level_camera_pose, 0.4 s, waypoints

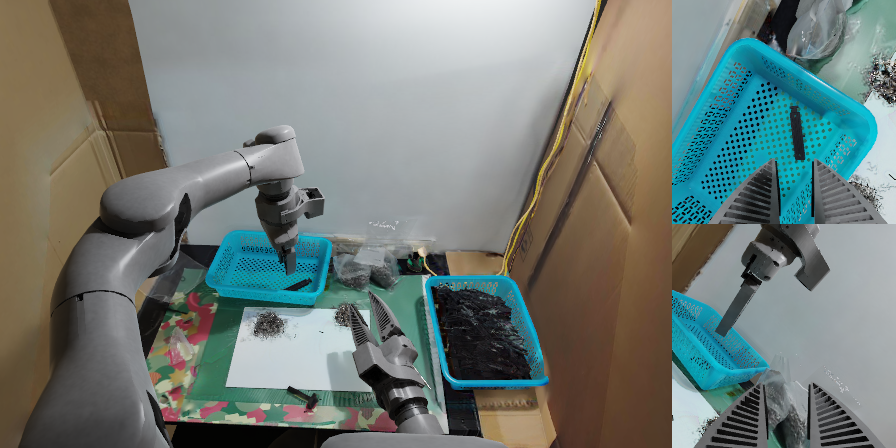R 57 738 618, -26 3 96, 74 -64 22, 40. L -114 771 765, 0 99 16, 44 14 -89, 32. Camera 878, 0 65 76, 100 0 0
R514685405474503596574436522040 L471693441500599516544514411032

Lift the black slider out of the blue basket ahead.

L471696441499599512553511416034
